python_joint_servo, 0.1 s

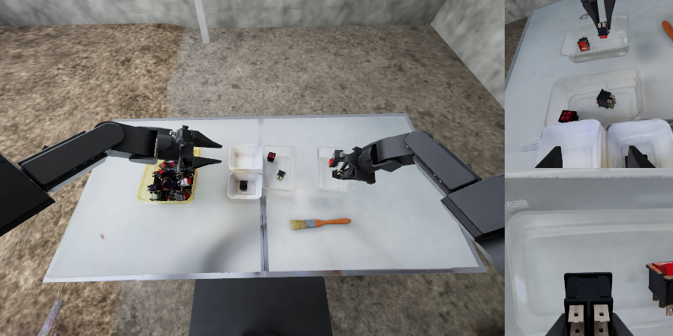R joints -27 34 31 -65 -1 65 28, 532 -265 49, 14 32 -94, 98 -16 9, 23. L joints 37 -46 -58 87 16 -45 14, 506 120 210, 13 -91 -40, -95 0 -30, 36. Torso joints 40. Base. Camera 220 27 640, 49 1 -87, 0 -100 -1
right.servo_j([-0.465, 0.591, 0.544, -1.139, -0.019, 1.142, 0.493])
right.gripper.move(0.023)
left.servo_j([0.645, -0.805, -1.019, 1.510, 0.278, -0.791, 0.248])
left.gripper.move(0.036)
torso.move(0.040)
base.move(0.000, 0.000, 0.000)

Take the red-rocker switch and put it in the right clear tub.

right.servo_j([-0.468, 0.587, 0.557, -1.122, 0.007, 1.130, 0.462])
right.gripper.move(0.018)
left.gripper.move(0.037)
